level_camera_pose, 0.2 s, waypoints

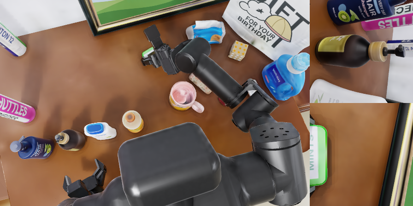R -7 1052 430, -28 85 45, 85 0 53, 85. L -258 959 -24, -43 50 75, 87 0 50, 107. Camera 1060, 0 98 21, 100 0 0
R498763357472585545585500553085 L436740244457550575587500550107

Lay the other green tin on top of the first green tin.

R499761357472585545585500553044
